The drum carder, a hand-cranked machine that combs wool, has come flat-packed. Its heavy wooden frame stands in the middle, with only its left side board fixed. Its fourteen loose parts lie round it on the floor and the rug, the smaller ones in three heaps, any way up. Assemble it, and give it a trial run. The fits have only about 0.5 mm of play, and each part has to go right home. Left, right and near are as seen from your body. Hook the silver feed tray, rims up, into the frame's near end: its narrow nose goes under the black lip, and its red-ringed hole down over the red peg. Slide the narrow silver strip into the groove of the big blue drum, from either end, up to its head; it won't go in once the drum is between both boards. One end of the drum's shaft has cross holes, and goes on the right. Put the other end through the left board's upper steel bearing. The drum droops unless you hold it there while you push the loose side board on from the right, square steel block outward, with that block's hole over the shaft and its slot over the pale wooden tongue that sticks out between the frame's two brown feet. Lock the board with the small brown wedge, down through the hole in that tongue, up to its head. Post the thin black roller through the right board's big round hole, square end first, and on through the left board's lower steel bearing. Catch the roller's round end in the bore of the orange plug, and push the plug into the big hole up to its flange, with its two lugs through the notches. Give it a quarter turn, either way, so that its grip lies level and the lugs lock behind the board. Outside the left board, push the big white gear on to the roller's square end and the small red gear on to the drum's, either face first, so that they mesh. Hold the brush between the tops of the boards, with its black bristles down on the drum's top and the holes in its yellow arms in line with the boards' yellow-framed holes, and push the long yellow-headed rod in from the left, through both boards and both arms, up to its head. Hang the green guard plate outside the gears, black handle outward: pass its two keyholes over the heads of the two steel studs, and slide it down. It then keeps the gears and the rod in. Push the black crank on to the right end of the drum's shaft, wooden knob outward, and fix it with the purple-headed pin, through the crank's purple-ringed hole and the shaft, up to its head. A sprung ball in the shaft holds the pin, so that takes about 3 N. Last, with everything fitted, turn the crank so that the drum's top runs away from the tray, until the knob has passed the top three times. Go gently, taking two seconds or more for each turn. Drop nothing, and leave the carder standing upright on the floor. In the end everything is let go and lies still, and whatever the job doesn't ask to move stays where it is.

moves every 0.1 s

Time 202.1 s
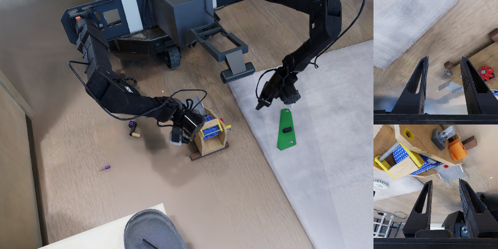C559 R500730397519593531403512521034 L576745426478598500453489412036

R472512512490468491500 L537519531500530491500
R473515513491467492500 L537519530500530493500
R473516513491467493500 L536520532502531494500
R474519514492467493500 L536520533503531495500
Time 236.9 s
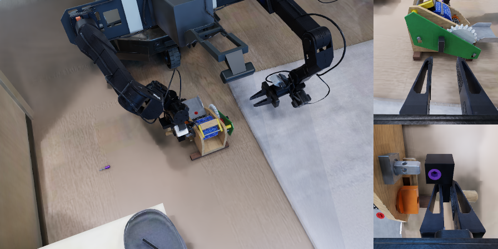C559 R491756397510597476408500461010 L567739426409518462462500592026

hold
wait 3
R502500500
R503500501
R504501501
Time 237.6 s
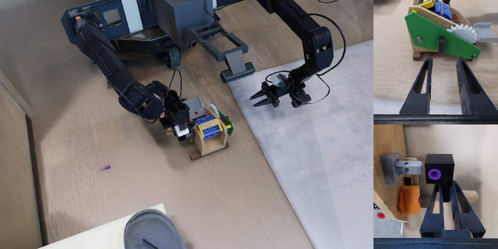C559 R492756397510597476408500461010 L567739426409518462462500592026

R503501502
R503500501
R504500502
R504500501
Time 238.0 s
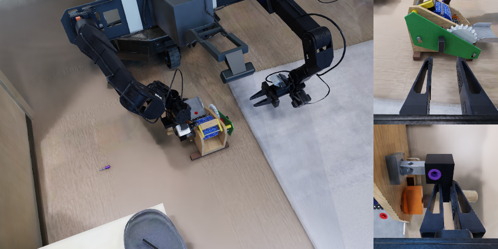C559 R493756398510597476408500461010 L567739426409518462462500592026

R504500502
R503500501
R504500501
R504500502
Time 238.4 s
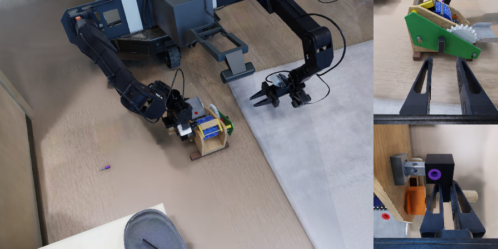C559 R494756398510597476408500461010 L567739426409518462462500592026

R504500502
R503500501
R503500501
R503500502
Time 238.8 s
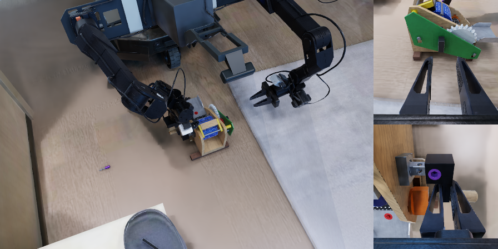C559 R496756399510597476408500461010 L567739426409518462462500592026

R503500502
R504500502
R504500502
R504500502
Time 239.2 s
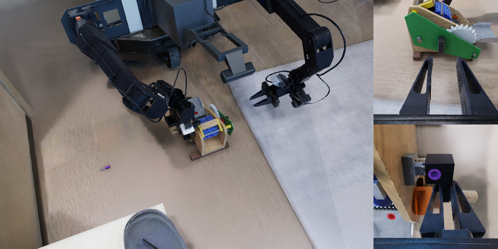C559 R497756399510597476408500461010 L567739426409518462462500592026

R502500501
R502500501
R503500501
R504500502
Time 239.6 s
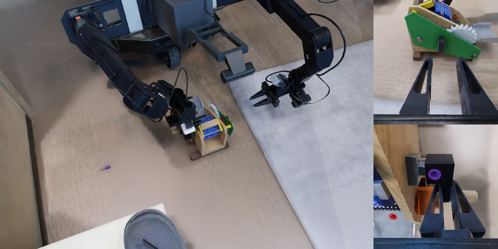C559 R498756400510597476408500461010 L567739426409518462462500592026

R504500502
R504500502
R504500501
R502500501
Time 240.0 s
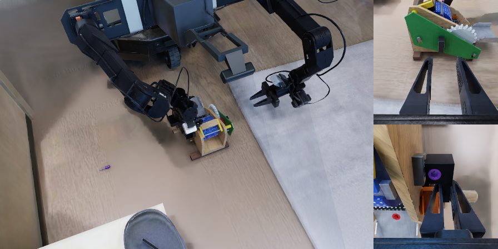C559 R499756400510597476408500461010 L567739426409518462462500592026

R502500501
R503500501
R504500502
R504500502
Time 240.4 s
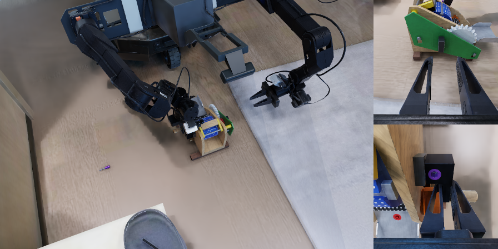C559 R500756400509597476408499461010 L567739426409518462462500592026

R505500502
R504500502
R503500501
R503500501
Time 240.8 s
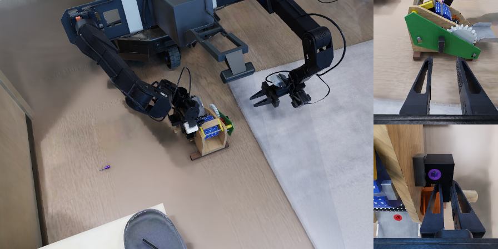C559 R500756400508597476408498462010 L567739426409518462462500592026

R503500501
R503500501
R503500501
R503500501
R503500501
R503500501
R503500501500500499514
R503500501500500499514
R502500501500500499512
R498500499
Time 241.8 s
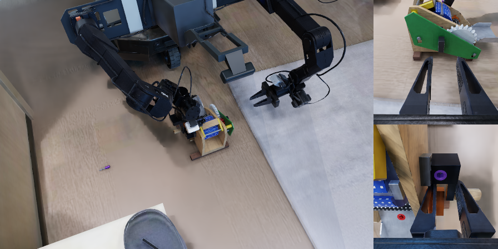C559 R501756401510597476408500462023 L567739426409518462462500592026

R498501499
R498500499
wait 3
R498491501
R497482503
R494476506501496500500
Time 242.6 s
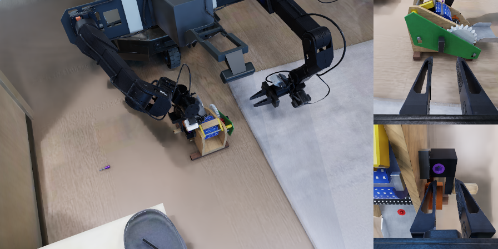C559 R500753402510597476408500461023 L567739426409518462462500592026

R491473506501493500500
R475483505503482502500
R462492503505472504500
R448504495505469508500
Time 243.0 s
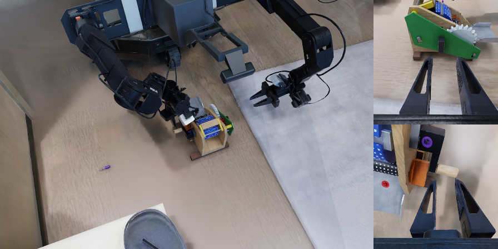C559 R491747403513598484423500436023 L567739426409518462462500592026

R443509490504470510500
R441514484502473512500
R442517481500476513500
R444520477499478513500
